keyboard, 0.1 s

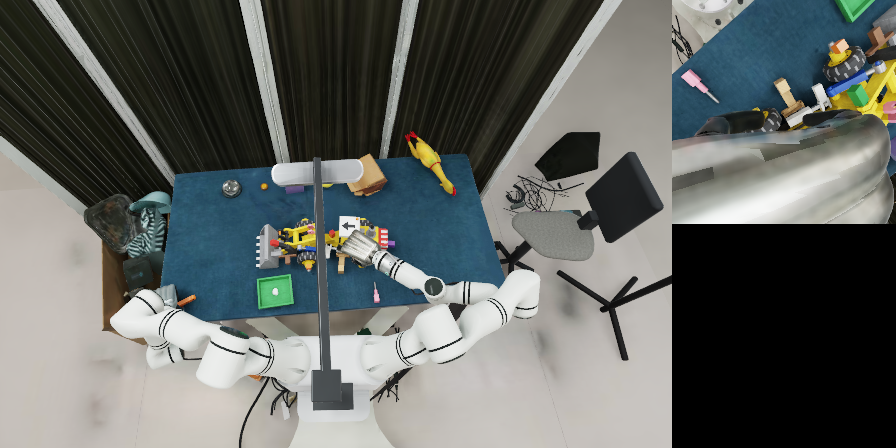R 45 1162 478, -25 97 5, -81 -24 54, 35, tips -7 88 126, -20 119 149, -18 82 83, -33 77 73, -53 77 67. L -546 1348 378, 18 98 12, -51 -1 86, 26, tips -5 93 136, 14 116 159, 19 77 104, 39 77 99, 54 76 80. Camera 1356, 0 89 45, 100 0 0

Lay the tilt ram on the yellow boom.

R> x1 L> x3
